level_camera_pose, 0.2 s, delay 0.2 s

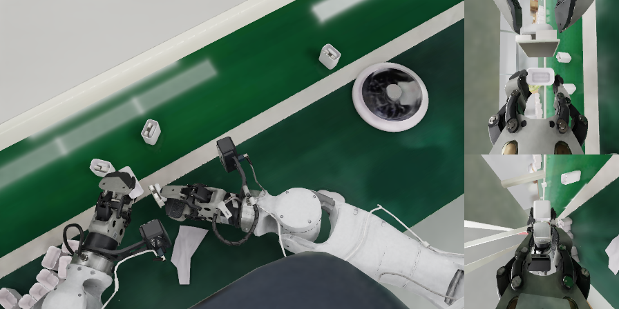R -119 877 212, -96 19 23, 14 97 -22, 35. L -202 893 240, 26 18 95, 14 96 -22, 46. Camera 1035, 0 95 32, 100 0 0
R470719303404519523514597478035 L450723310526518595514596478046

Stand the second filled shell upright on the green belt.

R467719302404518523513597477020 L450723310526518595514597478030
